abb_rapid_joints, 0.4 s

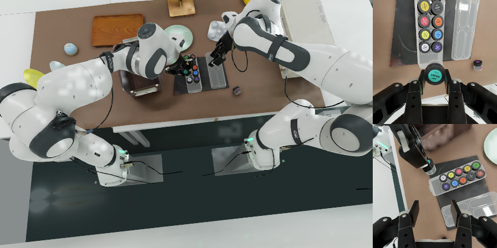R joints 31 -35 -6 -147 27 121 -55, 325 -152 237, -6 49 -87, 93 -28 -22, 57. L joints -37 -12 -19 -137 -25 142 -38, 315 -33 167, 3 -37 -93, 6 -93 38, 34. Camera -209 7 1086, 28 -2 -96, -10 -99 -1
T_ROB_R: MoveAbsJ [31.1,-35.3,-6.3,-147.2,26.7,121.3,-55.2], vmax, fine, tool0;
T_ROB_R: g_MoveTo 56.6;
T_ROB_L: MoveAbsJ [-36.6,-12.4,-19.0,-136.7,-25.2,142.1,-37.9], vmax, fine, tool0;
T_ROB_L: g_MoveTo 33.8;

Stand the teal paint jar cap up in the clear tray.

T_ROB_R: MoveAbsJ [23.9,-40.6,-1.5,-153.7,20.4,119.9,-42.0], vmax, fine, tool0;
T_ROB_R: g_MoveTo 56.8;
T_ROB_L: MoveAbsJ [-35.6,1.4,-25.1,-124.8,-2.9,134.0,-57.9], vmax, fine, tool0;
T_ROB_L: g_MoveTo 0.0;
